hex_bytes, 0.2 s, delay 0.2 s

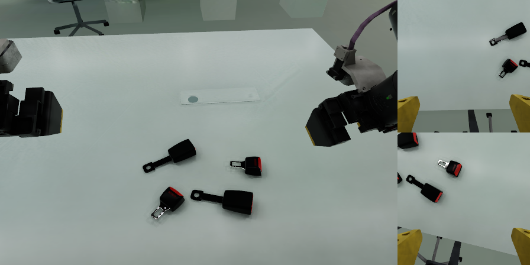R 243 300 306, -15 91 38, 95 3 32, 94. L -264 250 259, -3 88 48, 100 -1 8, 94. Camera 575, 0 71 71, 100 0 0

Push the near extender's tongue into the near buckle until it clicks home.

8C46B99E99B18164E1000800800800800800800000
